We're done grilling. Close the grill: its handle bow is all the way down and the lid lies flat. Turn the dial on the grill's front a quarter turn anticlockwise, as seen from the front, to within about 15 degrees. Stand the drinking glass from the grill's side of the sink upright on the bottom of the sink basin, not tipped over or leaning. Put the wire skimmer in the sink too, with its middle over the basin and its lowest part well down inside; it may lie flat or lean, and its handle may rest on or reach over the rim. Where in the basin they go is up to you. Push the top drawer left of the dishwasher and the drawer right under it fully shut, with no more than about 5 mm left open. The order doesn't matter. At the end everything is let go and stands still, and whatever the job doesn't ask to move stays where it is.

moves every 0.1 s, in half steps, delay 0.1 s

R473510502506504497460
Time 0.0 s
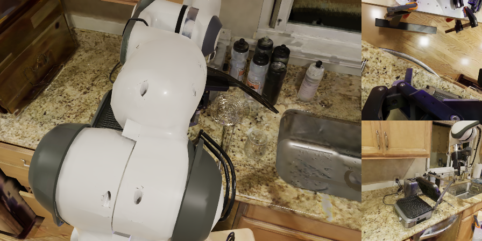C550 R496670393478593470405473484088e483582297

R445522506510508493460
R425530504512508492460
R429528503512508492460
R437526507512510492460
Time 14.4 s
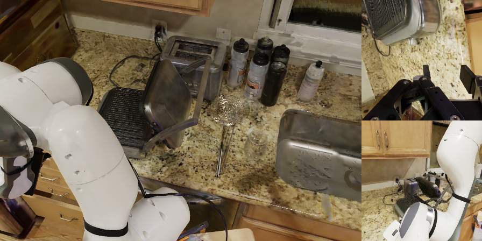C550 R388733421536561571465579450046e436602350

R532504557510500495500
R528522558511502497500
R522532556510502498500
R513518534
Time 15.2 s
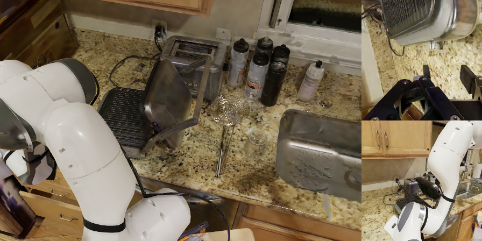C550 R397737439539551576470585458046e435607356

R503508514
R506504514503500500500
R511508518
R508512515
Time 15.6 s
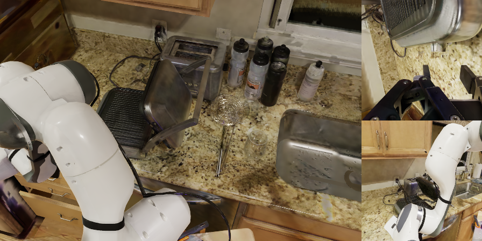C550 R398740443539549578470587460046e433610358

R505508513
R505506513501502501500
R506508511
R505508513501500499500
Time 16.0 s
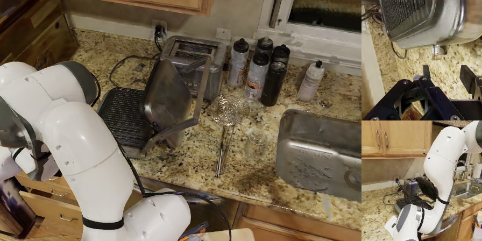C550 R400741445540549578469587461046e433612360

R504504507
hold
hold
hold
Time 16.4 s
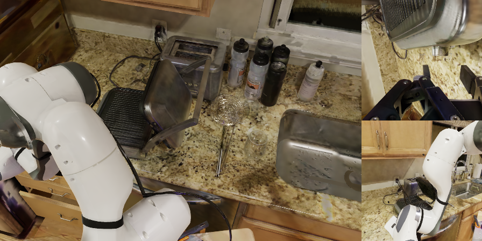C550 R400742446540548578470587462046e433614361

R509512517
R520524532
R518524530
R514522526
R508512521501498501500
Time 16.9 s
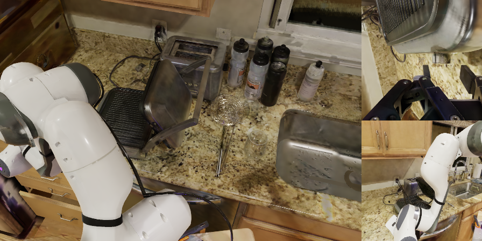C550 R403746452540548578470587461046e433616364

R512518525
R512518519
R506512514
R506506511
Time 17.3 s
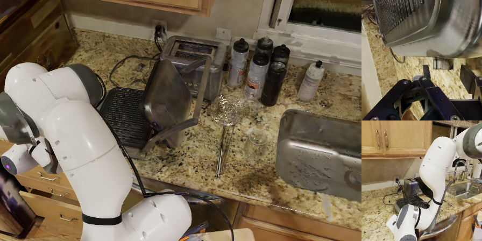C550 R406748455539548579470587462046e433618366

R508510512
R508510512
R506510511
R506508511
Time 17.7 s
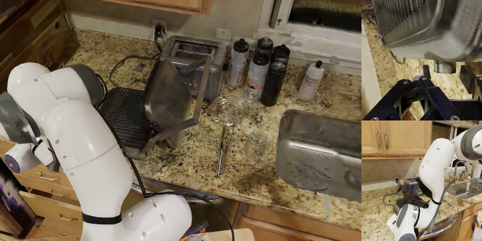C550 R407749457539548579470588462046e433619367

R506508511
R502506507
R500504503
R500502500500498500460
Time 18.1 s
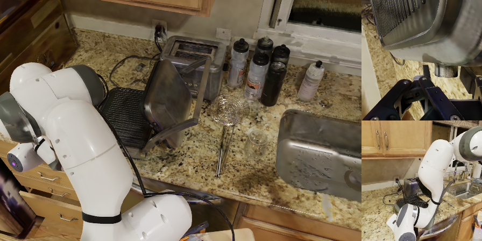C550 R408750459539548579470587462046e434620368

R500502500500498500460
R501502499500500500460
R500500500500500500468
R500502500500500500470
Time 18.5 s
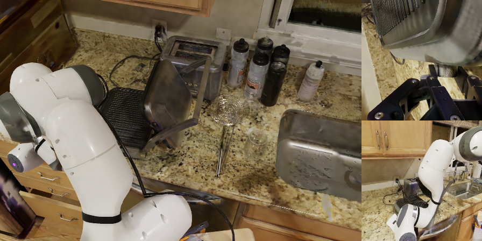C550 R408750459539548579471588462031e434620368

R500502500500500500470
R500502500500500500470
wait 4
R500502500483496503490
R499504499468494508490
R499504499457490511490
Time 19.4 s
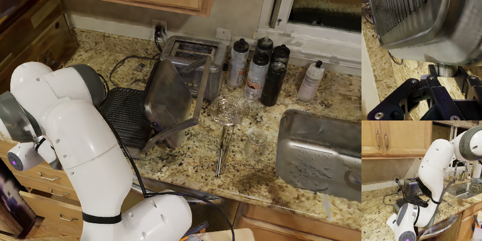C550 R408751459536556574470583452031e437618368

R499504499459492511490
R500502497462492508490
R500502497461492507490
R500502497461492510490
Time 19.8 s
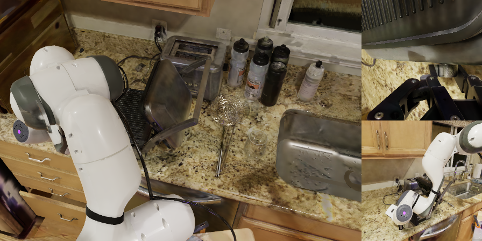C550 R407751459529575560468566432031e445614370

R500502497462492508490
R500502497462492508490
R500500497461492507490
R500500497459492509490
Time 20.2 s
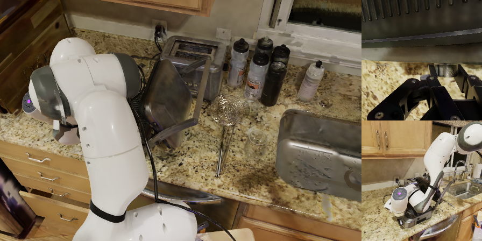C550 R407752458520590539469543415031e454614374

R500500497459492509490
R500500497461492510490
R501500499462492508490
R501500499462492508490
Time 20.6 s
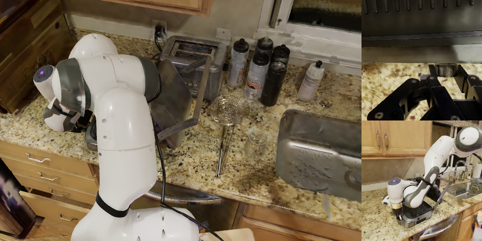C550 R407752457512598513473516405031e463617379

R501500499461492507490
R501498499459492509490
R501498499459492509490
R501498499461492510490
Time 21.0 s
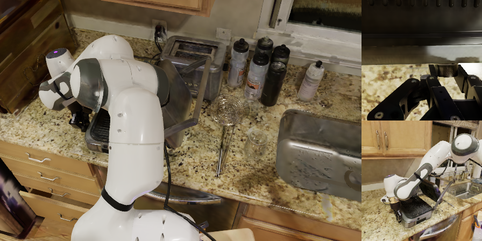C550 R407753457506599486478488403031e467626385

R503498500462490508490
R503498500462490508490
R503498500461490507490
R501500501477494504490
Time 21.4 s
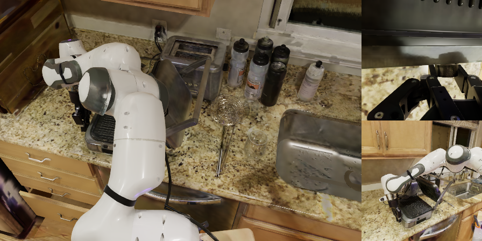C550 R406752456501592460486461409031e467639390

R503500503493498499490
R503500503
R503500503
R503500503
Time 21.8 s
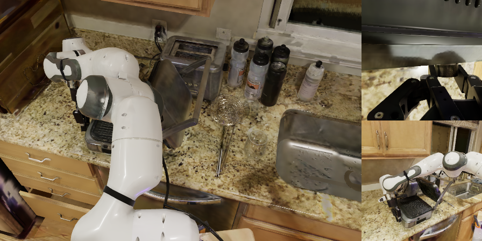C550 R406752455501589454487454412031e464646391

R503500503
R503500503
R503500503
R503500503
R503500503
R503500503
R503500503
R503500503
R503500503501500501516
R503500503501500501516
R503500503501498501516
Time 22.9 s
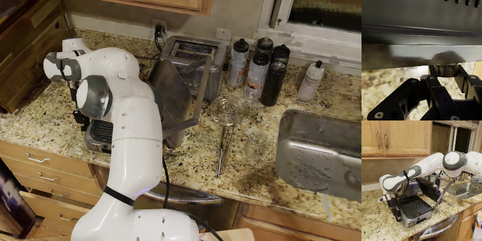C550 R406753456501589454487455412035e464646391

R501496499500498500508
R499494499
R500494500
hold
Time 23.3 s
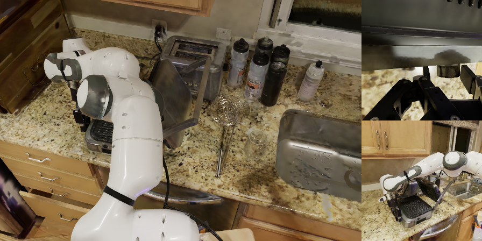C550 R407753456501589455487455412047e464646391

hold
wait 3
R499456518
R496414537500502500500
R511396529505518494500
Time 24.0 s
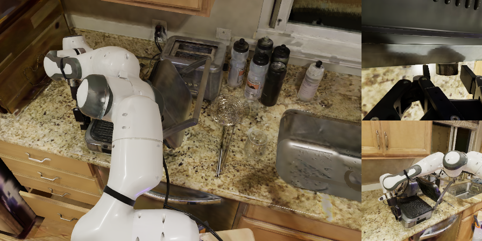C550 R407748458500589455487455412047e465644391

R526418508510530490500
R542444490514536488500
R545438490514536491500
R539432490514536491500
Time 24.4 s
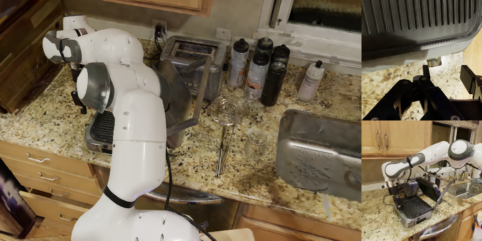C550 R413730461498592461465463414047e469629386

R538432489515536490500
R542436490515536490500
R542436490512536490500
R541434491512536490500
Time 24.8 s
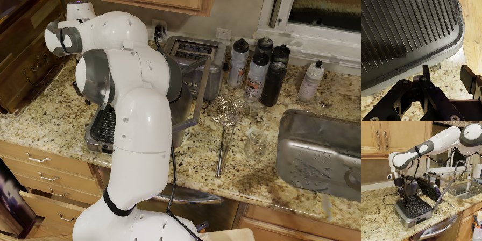C550 R422715459497596472441476423047e475611376

R541434494514536491500
R541434491515536490500
R542432490515536490500
R542436493514534491500
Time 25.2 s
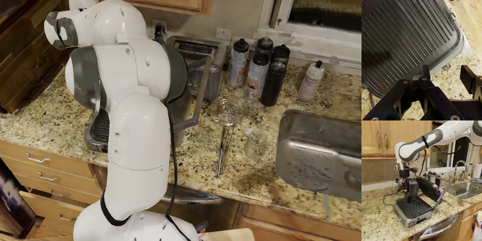C550 R431701458499598482421488440047e476599363

R544440494514534491500
R549448494512536490500
R549450491514536488500
R553456490514536491515
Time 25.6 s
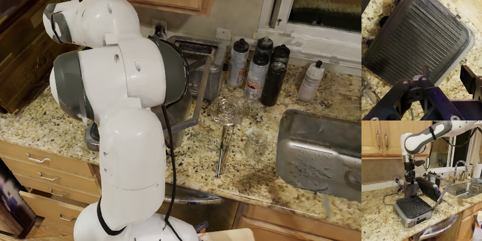C550 R441688457504600491408500461047e475591351

R558460491514534491515
R559468489508526500512
R559472489504516507500
R565478489502512513500
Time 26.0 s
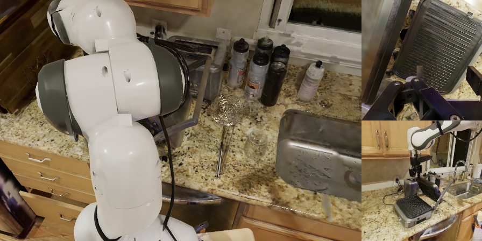C550 R453680454506600497402506482062e474586341

R568482489502512513500
R563488488503512511500
R563490488503512511500
R565496486502512510500
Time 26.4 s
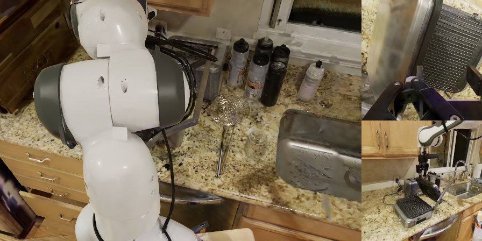C550 R467677451498600498400498491062e475584335

R566498488502510510500
R565500489502510510500
R565498489503512511500
R566498488502512510500
